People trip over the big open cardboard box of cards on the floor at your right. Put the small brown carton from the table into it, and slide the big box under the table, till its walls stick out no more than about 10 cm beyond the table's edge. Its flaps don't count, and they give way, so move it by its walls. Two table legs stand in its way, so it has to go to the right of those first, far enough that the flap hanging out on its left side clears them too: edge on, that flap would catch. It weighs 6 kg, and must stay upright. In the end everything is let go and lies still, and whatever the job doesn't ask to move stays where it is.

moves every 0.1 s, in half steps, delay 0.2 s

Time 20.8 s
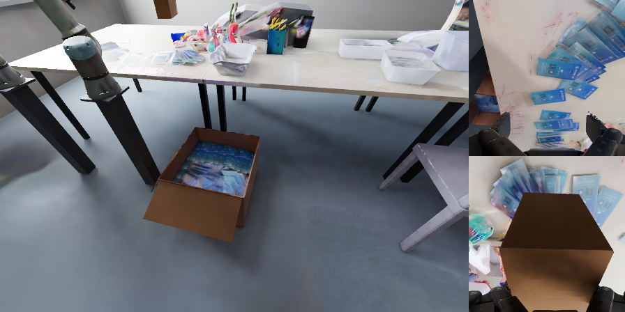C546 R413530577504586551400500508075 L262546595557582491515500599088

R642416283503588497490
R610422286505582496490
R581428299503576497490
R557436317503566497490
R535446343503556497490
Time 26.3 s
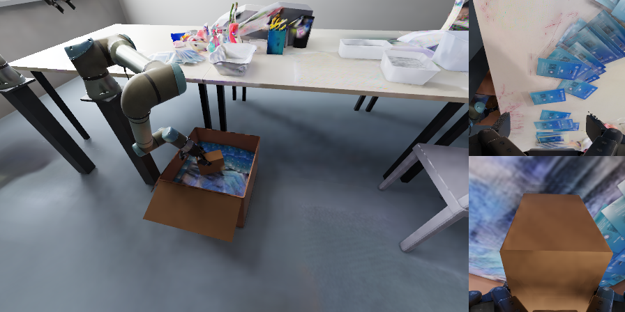C546 R459715448555582516472500596075 L262546595557582491515500599088

R500514500
R500512500
R500506500500502500514
R498504501500502500512
R500500500500502500512
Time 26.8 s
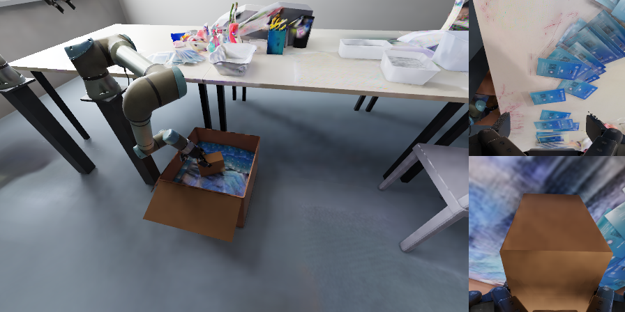C546 R459718448555582516472500596075 L262546595557582491515500599088

R499500502500500500510
R500500500
hold
hold
hold
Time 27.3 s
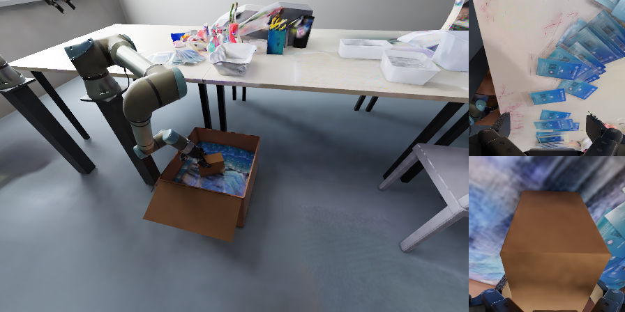C546 R459718448555582516473500596087 L262546595557582491515500599088

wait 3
R500490500
R500480500
R500472500
R502470499
R502470499
R501468498
R501470498
R501470498
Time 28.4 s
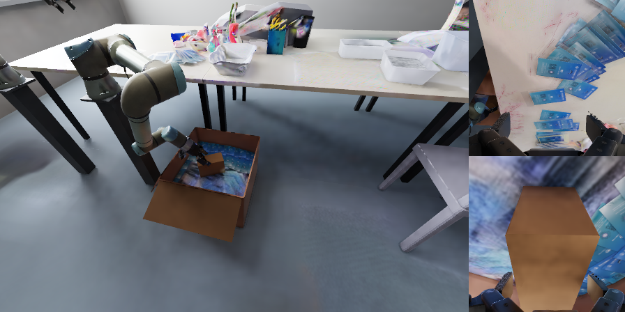C546 R459712448555582516473500596087 L262546595557582491515500599088

R501470498
R502468499
R501468498
R501470498
R502470499
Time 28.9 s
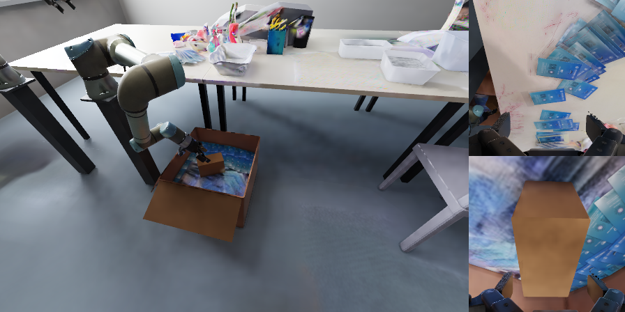C546 R459706448555582516473500596087 L262546595557582491515500599088

R502470499
R501480498
R502492499
hold
hold
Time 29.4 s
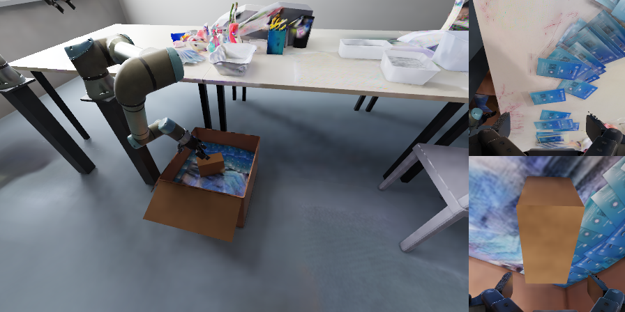C546 R459701448555582516473500596087 L262546595557582491515500599088

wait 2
R489502504501502504500
R459510517505512515500
R416520534508526533500
R375524549510538545500
R345518554506546555500
R326506554503548556500
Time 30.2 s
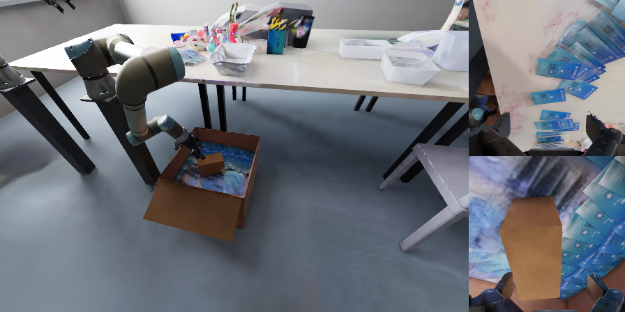C546 R449703452545588513483494598087 L262546595557582491515500599088

R324494548496548556500
R339480535492542549500
R367476524491532538500
R414480514493520525500
R462490505497508511500
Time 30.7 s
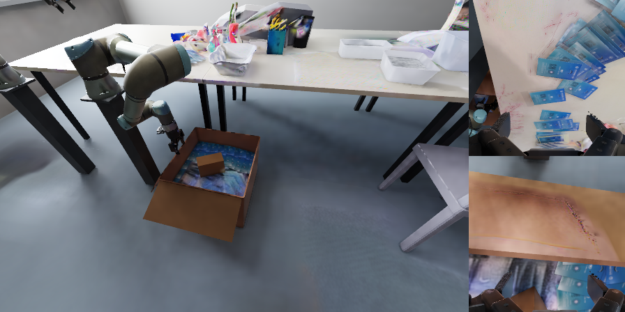C546 R409702463505600501524497597087 L262546595557582491515500599088

R490498503
hold
hold
hold
R500512500
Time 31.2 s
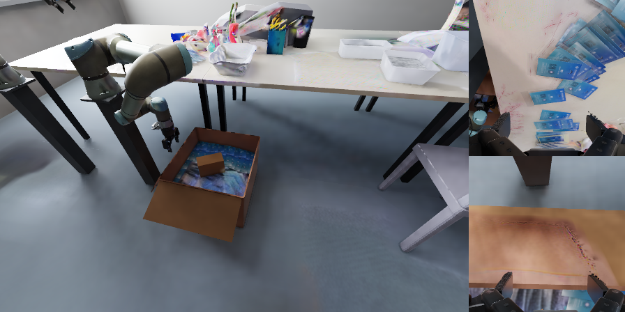C546 R404701463500600500528500596087 L262546595557582491515500599088

R498524501
R496534501
R496534501
R496534501
R496534501
R496534501499502498500
R498528501
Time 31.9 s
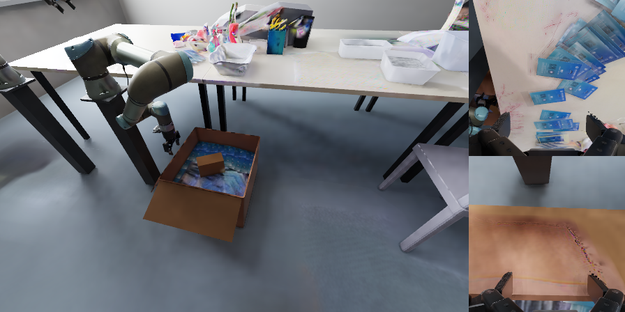C546 R403708464500600500528500596087 L262546595557582491515500599088

R496528501
R496530501
R497534503
R499534502
R497534503
